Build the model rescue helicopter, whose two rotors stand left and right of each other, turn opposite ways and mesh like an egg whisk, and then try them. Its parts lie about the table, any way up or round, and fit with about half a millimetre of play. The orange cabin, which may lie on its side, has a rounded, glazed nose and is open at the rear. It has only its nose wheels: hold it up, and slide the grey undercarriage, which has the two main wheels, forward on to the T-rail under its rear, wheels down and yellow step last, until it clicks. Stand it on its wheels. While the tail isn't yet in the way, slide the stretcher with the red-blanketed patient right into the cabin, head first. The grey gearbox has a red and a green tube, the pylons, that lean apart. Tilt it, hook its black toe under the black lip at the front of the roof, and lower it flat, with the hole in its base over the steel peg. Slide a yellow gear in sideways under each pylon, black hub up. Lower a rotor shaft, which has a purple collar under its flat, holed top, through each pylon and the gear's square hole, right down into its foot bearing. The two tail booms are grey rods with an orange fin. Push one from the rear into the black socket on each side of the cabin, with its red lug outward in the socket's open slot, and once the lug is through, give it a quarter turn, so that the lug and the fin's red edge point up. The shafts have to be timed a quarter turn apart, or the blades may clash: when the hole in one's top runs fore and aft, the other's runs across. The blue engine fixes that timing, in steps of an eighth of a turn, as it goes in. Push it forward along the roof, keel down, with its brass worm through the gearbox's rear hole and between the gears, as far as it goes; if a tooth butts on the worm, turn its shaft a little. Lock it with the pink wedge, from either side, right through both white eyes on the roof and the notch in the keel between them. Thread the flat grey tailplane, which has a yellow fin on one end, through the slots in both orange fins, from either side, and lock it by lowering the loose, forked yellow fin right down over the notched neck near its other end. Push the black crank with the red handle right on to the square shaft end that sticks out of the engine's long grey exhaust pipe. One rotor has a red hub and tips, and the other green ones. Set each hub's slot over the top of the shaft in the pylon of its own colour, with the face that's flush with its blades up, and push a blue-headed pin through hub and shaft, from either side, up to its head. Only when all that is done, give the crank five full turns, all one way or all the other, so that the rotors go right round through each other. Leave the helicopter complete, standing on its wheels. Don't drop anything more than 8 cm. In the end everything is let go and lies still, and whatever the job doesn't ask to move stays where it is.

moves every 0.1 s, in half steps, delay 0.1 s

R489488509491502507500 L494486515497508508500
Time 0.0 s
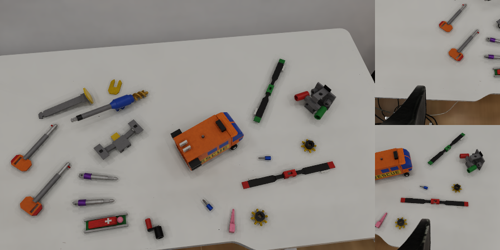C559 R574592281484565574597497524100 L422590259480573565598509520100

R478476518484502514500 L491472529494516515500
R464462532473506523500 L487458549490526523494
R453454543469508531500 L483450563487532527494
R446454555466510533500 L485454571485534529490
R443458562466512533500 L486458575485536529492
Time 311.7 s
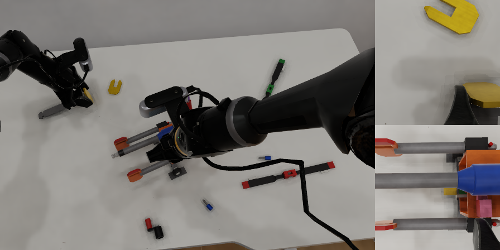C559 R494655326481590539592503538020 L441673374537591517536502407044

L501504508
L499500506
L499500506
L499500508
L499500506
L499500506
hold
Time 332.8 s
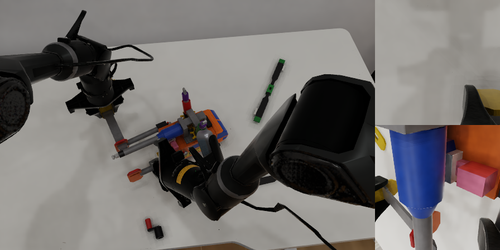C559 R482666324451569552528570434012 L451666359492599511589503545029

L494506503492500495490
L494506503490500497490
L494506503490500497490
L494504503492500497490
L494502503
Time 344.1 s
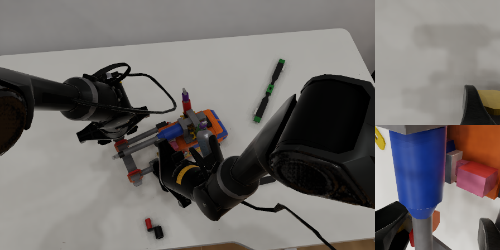C559 R482666324451569552529570434012 L459661342482594528589503545030

L505504490
L505504492
L505504494
L503502494
L502502496
L502502496
L502502496
hold
L502502498500500500516
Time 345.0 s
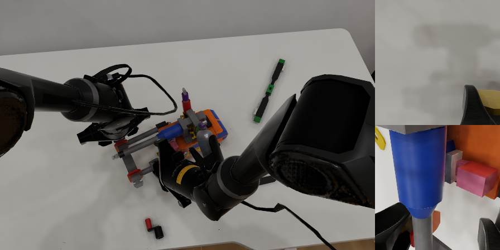C559 R482666324451569552528570434012 L460661341482594528589504545032

L502502498500500500516
L500500502500500500510
L490492517
L488492519
L490492517
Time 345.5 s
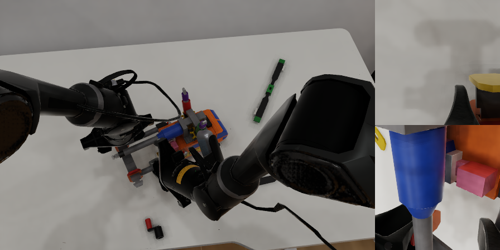C559 R482666324451569552528570434012 L461662339482595526590505544044

L487492525498498496500
L487492531491498493500
L487494529485500492500
L486498521485500492500
L485500510484500496500
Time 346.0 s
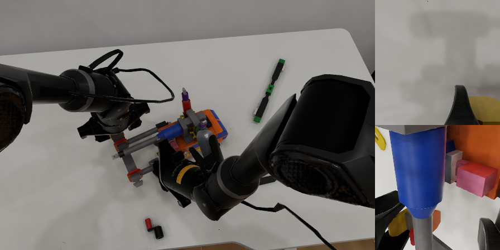C559 R482666324451569552528570434012 L459661345487597522590502544044

L492500503488500499500
L492500503490500499500
L491498505488500499500
L489498509488500497500
L489498509488500497500
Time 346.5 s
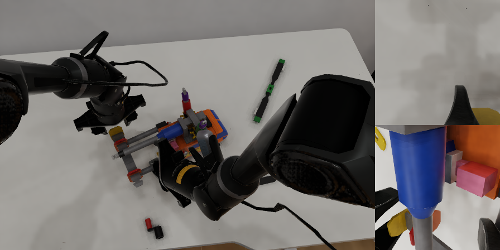C559 R482666324451569552528570434012 L458662347490598515590502544044

L492498503492500499500
L494500497494500499500
L496500496
L496500496
L496500498
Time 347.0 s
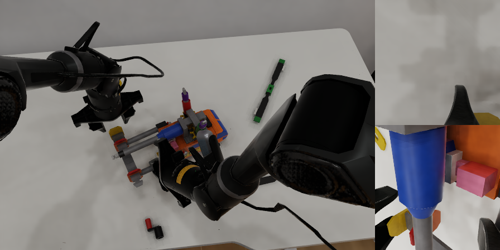C559 R482666324451569552528570434012 L457662348491599513590502544044

L496500498
L496500498
hold
hold
hold
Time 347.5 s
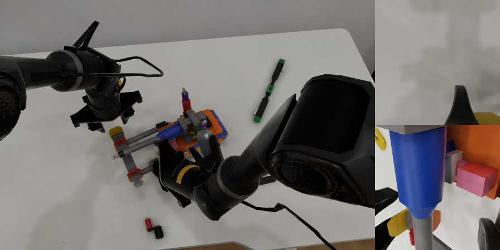C559 R482666324451569552528570434012 L457662348491599512590503544044

hold
L500500500500500500468
L500500500500500500468
L500500500500500500482
hold
hold
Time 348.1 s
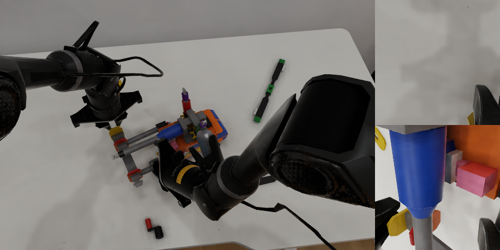C559 R482666324451569552528570434012 L457662348491599512590503544013

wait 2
L503500494
L505500488
L508500485
L510500483
L511496489
L510492499
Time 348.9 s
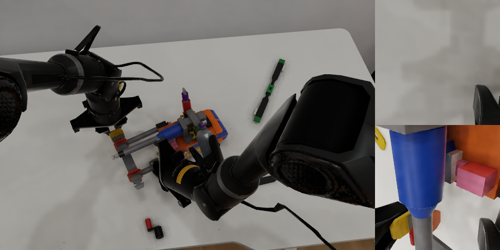C559 R482666324451569552528570434012 L457663344490599509589505545013

L508490503
L508490503
L508492503
L508492503
L508492505
